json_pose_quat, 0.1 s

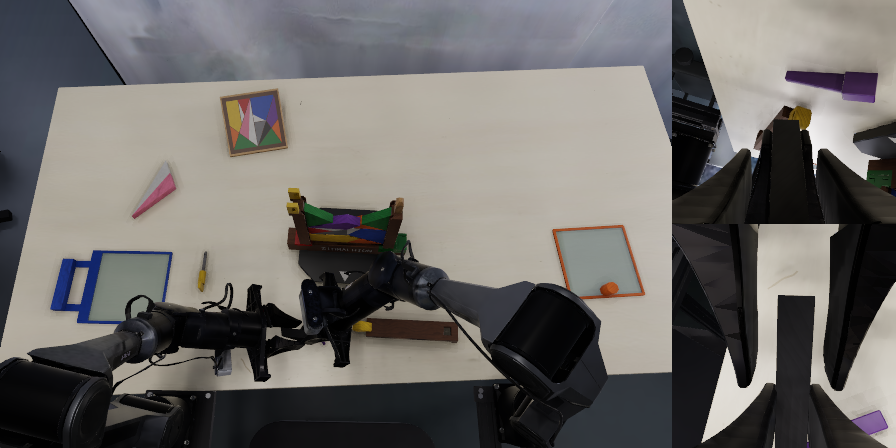R 134 58 70, -27 62 -74, 96 14 -23, 15. L 132 85 82, -3 -79 -61, 96 15 -24, 33. Camera 7 6 907, 37 0 -93, -3 -100 -1
{"right": {"position": [0.134, 0.058, 0.070], "rotation": [0.332, -0.639, -0.679, -0.143], "gripper": 0.015}, "left": {"position": [0.132, 0.085, 0.082], "rotation": [0.255, 0.541, 0.714, -0.363], "gripper": 0.033}}

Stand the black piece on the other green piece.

{"right": {"position": [0.133, 0.057, 0.070], "rotation": [0.334, -0.640, -0.677, -0.142], "gripper": 0.000}, "left": {"position": [0.132, 0.100, 0.095], "rotation": [0.254, 0.544, 0.713, -0.361]}}
